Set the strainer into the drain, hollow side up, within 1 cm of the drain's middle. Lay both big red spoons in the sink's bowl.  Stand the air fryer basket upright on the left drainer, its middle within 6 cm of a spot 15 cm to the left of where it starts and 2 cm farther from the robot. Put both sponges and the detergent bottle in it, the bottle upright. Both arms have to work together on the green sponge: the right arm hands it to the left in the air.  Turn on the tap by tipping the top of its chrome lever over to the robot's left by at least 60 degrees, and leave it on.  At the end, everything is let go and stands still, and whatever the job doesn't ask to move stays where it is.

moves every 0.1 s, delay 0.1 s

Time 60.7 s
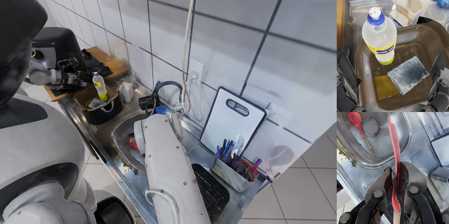C546 R489632352496581559594484529009e513584236 L380646460575547546553499415106e312554386

R466525521491487501492 L501471474500515501500e507477485
R472526519494492501492 L501487486500508501500
R473530521495495501492 L499497497
R467540526495494501492 L500502499
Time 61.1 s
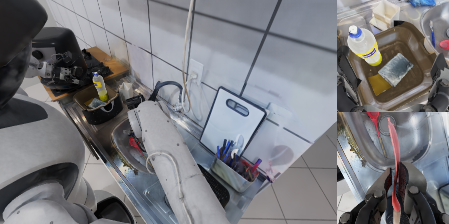C546 R477642360488586550590487542009e517584256 L381639454580547537542499409106e314547381

R462546531495493501492
R457551531494493501492e497525563
R457550531493494501492e491531563
R455549532493494503492
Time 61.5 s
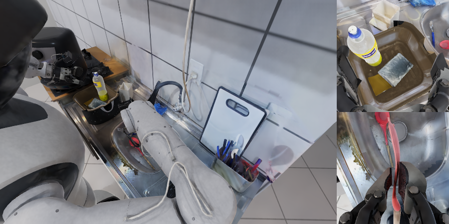C546 R462660372485589543586490550009e515591278 L381639453580548537542499409106e314547381

R456548533494493502492
R457550532495493501492
R456550532495494501492
R459551529494495502492
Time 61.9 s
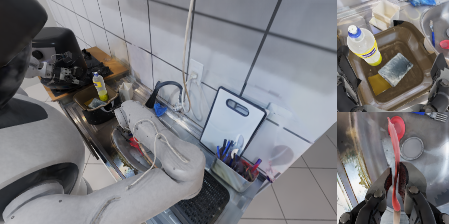C546 R446679385480592535582495558009e506602299 L381639453580548537542499409106e314547382

R462553527495495502492e461538538
R472555520497497501492e466540525
R478555512498498501492
R486555507
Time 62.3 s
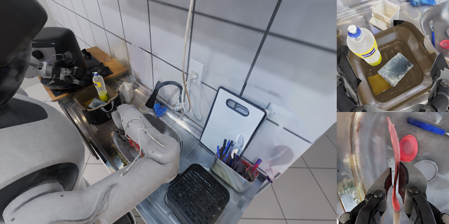C546 R436700394478593530578498562009e493614310 L381639453580548536542499409106e314547382

R490555505
R493541501
R495526499e487518500
R497513500e492512499
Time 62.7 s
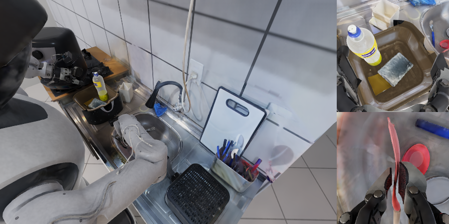C546 R434716395478593530578498563009e486622313 L381639453580548536542499409106e314547382

R497508500
R497504501499501501528
R498503501500501501528
R498502500500500501522
